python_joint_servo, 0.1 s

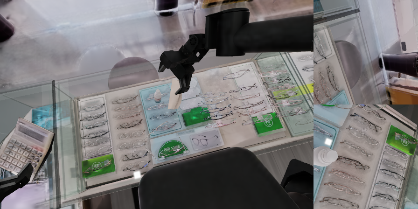R joints 67 -146 -43 -97 -62 1 46, 425 -60 117, -20 54 -82, 94 34 0, 107. L joints 27 23 66 -153 1 75 -86, 256 434 227, 75 -34 -58, -39 -92 4, 107. Camera 162 43 732, 30 -7 -95, -23 -97 0
right.servo_j([1.161, -2.549, -0.752, -1.693, -1.082, 0.014, 0.796])
right.gripper.move(0.107)
left.servo_j([0.472, 0.409, 1.160, -2.670, 0.019, 1.315, -1.509])
left.gripper.move(0.107)

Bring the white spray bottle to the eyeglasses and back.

right.servo_j([1.169, -2.556, -0.751, -1.691, -1.082, 0.013, 0.787])
right.gripper.move(0.101)
